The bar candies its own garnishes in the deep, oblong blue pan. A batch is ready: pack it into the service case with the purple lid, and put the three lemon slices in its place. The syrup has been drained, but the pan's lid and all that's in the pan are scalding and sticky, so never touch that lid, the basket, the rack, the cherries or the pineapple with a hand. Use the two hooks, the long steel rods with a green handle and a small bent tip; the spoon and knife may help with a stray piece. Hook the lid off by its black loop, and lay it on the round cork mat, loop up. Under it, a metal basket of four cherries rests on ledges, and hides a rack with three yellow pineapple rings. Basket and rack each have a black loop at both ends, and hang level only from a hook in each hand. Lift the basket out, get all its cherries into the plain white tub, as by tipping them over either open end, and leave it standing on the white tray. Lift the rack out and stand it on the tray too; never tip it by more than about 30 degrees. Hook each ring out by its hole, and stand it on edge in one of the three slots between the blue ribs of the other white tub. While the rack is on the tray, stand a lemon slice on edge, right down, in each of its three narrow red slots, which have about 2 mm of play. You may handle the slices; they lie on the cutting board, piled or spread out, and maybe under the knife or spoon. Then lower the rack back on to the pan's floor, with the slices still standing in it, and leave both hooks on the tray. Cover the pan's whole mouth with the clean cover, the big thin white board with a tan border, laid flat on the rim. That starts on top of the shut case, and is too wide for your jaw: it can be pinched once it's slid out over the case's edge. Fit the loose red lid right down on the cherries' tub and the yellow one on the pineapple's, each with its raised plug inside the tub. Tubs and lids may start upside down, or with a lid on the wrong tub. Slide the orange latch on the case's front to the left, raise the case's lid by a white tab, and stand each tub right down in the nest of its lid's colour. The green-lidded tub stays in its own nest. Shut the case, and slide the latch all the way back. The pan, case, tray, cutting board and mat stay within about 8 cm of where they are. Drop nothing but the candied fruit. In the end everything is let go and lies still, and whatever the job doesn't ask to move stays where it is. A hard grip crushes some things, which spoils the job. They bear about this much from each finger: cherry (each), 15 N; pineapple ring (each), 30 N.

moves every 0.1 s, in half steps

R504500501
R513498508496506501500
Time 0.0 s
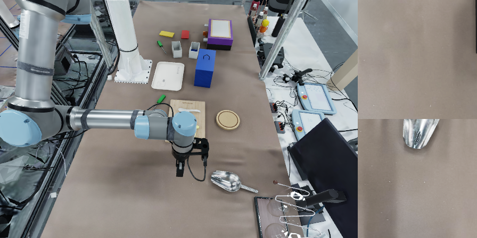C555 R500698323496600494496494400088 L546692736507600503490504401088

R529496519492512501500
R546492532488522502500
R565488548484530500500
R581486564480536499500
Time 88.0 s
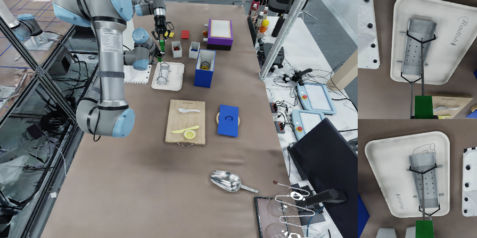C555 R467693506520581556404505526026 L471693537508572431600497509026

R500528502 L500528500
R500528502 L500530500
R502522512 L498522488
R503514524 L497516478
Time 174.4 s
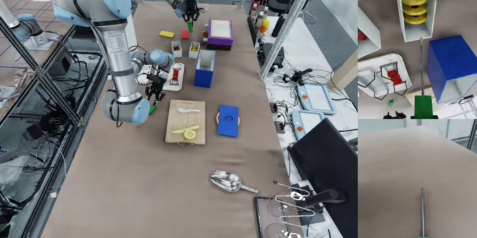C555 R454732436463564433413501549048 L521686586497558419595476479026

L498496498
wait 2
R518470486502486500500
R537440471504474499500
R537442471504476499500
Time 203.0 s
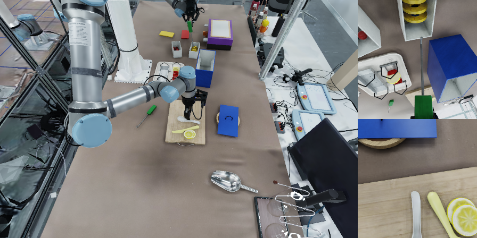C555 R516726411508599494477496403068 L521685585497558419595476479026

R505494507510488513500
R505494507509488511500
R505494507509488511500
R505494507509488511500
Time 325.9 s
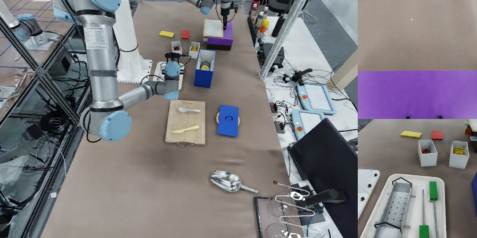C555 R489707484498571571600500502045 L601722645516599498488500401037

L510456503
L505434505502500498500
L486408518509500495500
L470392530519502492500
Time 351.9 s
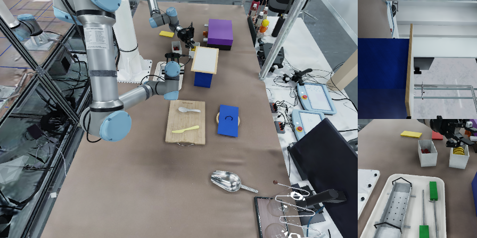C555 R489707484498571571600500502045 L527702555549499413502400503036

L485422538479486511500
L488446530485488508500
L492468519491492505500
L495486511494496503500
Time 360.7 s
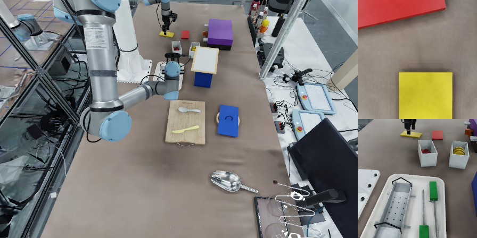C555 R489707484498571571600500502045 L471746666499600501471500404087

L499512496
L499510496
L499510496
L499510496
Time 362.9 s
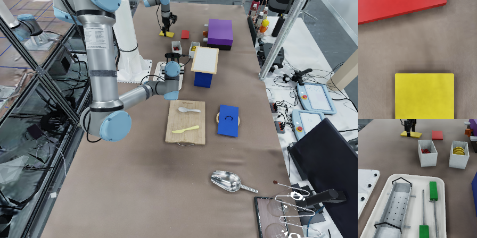C555 R489707484498571571600500502045 L471750665499600500471500404081

hold
L500500500500500500460
L500500502500500500460
L500500502500500500460
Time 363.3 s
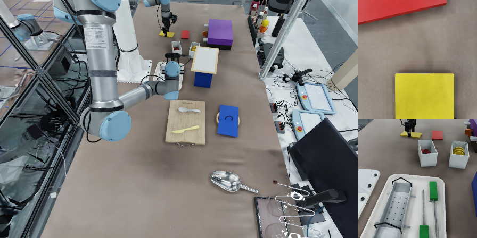C555 R489707484498571571600500502045 L471750665499600500471500404070

L500500502500500500460
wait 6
L504460499500502500490
L505422495
L521384477500512498490
L535362459501522496490
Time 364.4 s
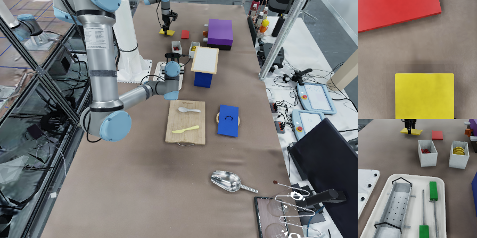C555 R489707484498571571600500502045 L472742664499600500469500405070

L551350441501530496490
L563346427503538494490
L551380441503530496490
L554378437503532496490
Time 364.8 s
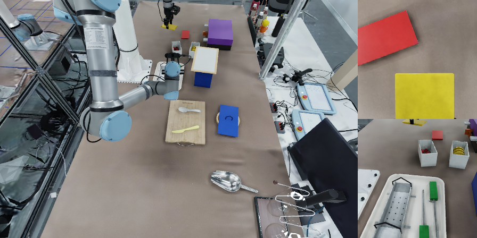C555 R489707484498571571600500502045 L478727658501600501458502409070

L558376430503534496490
L565364421503538496490
L570352417503542496490
L554382435501532496490
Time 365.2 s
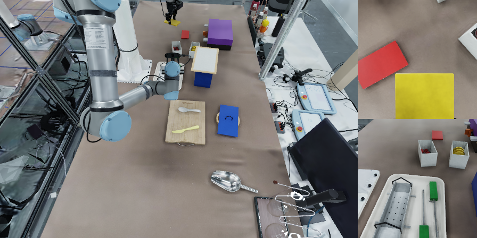C555 R489707484498571571600500502045 L486710649504600503444504417070

L537416455500522498490
L521450473500512498490
L510474487500506498490
L505486491
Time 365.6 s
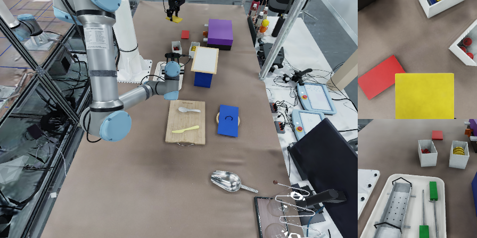C555 R489707484498571571600500502045 L489703645505600503438505421070

L501494496
L501496496
L501496496
L499498496
L499498496
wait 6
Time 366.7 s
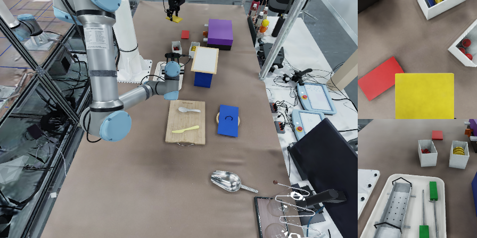C555 R489707484498571571600500502045 L489702644505600503438505422070

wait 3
L504502499500502500490
L513512492500508500490
L526526483502520500490
L545542470504532498490
L563558456508544497490
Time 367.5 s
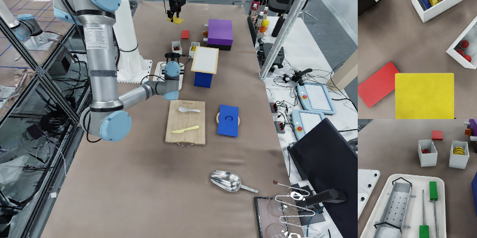C555 R489707484498571571600500502045 L491704642505600502434505425070

L579568440509556495490
L595576421511564495490
L605580404513572492490
L615578389515578492490
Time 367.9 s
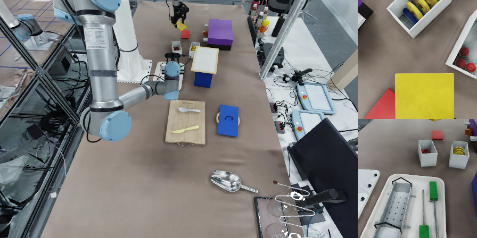C555 R489707484498571571600500502045 L501712635508600505418509443070

L619574374515582494490
L622566364517584494490
L621554358518584496490
L615544356520582496490
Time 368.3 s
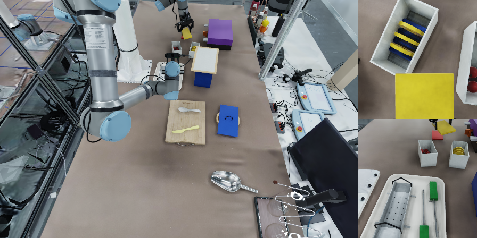C555 R489707484498571571600500502045 L517721617514599507403515479070

L607532359520578496490
L596520369518570496490
L584512383516560498490
L568506403514550498490
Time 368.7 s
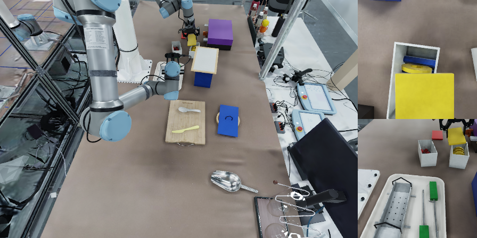C555 R489707484498571571600500502045 L528724601518598510402517510070

L550502429510536499490
L533502456506524499490
L519500475504512499490
L513502490502506500490
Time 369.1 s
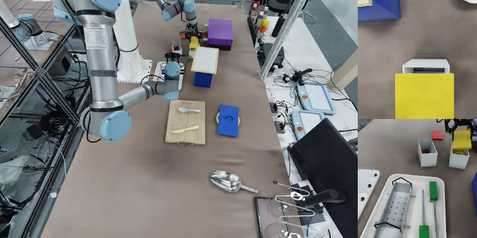C555 R489707484498571571600500502045 L533725594520598510404517522070

L508502497
L506502501
L504502501
L504502503
L502500502
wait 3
L500508502
L500516502
L500524502
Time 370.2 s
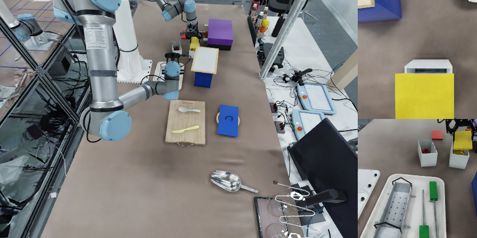C555 R489707484498571571600500502045 L534725593520597511404517523070

L500522502
L498524502
L498524502
L498524500
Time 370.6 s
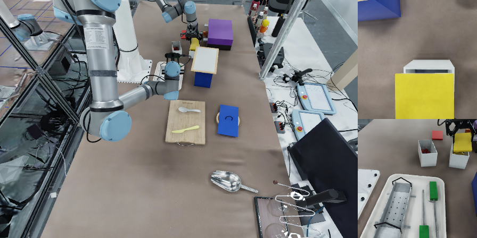C555 R489707484498571571600500502045 L534728593520597511404517523070

L494518499
L492514497
L489508495
L489506495
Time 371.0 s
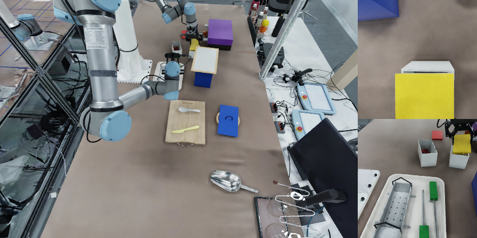C555 R489707484498571571600500502045 L534729593520597511404517523070

L489504493
L489504493
L491506495503498508490
L491506495504498514490
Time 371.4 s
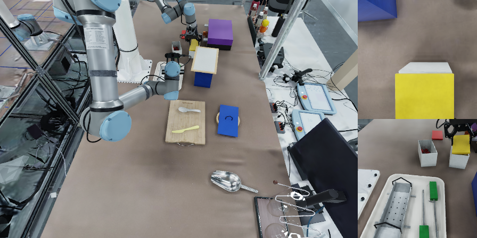C555 R489707484498571571600500502045 L533730593520597511404517523070

L494508497504496518490
L498508500505496522490
L498508500505496524490
L498510500505496524490
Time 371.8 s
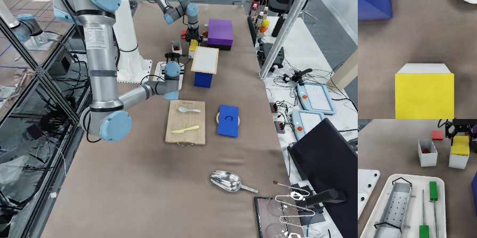C555 R489707484498571571600500502045 L532730592512598513403509522070

L500508500504498520490
L500508502502498514490
L500508502499498510490
L500508502497500506490
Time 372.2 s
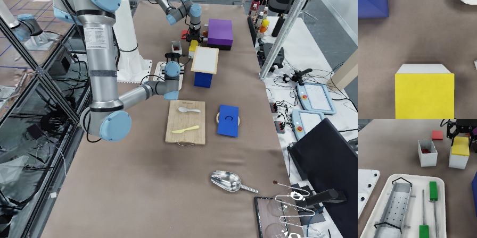C555 R489707484498571571600500502045 L532731592504599514402501521070

L500508502495500505490
L500508500494500503490
L500510502492500503490
L500510502492500501490
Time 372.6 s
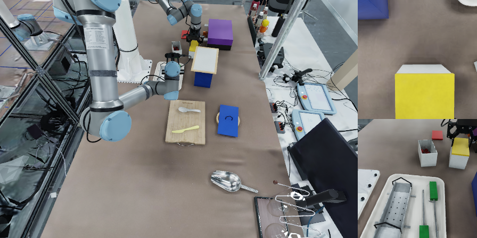C555 R489707484498571571600500502045 L532732592503599512402500521070

L500510502492500501490
L500508502
L498506502
L498504502
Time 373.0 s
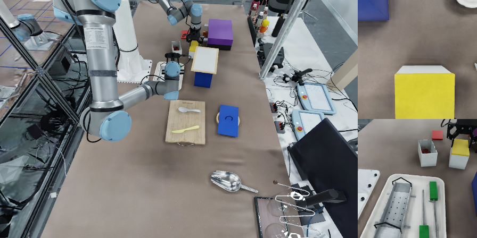C555 R489707484498571571600500502045 L532733592502600509402500521070

L498504502
L498502502
hold
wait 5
L500502502500500502514
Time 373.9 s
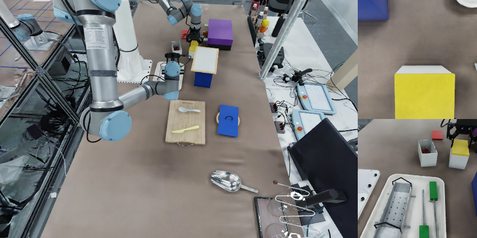C555 R489707484498571571600500502045 L532733592502600509402500521070

L500502502500500500514
L500502500500500500514
L502500500500500500514
L502500500500500500514
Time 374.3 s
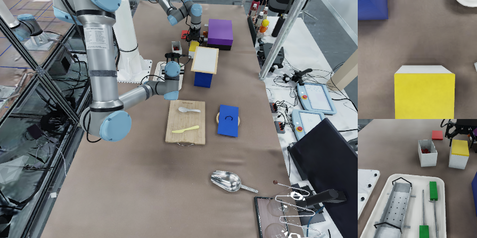C555 R489707484498571571600500502045 L532733593502600509402500521084

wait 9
L499466504
L497430506
L493400525
L487382544500498500500
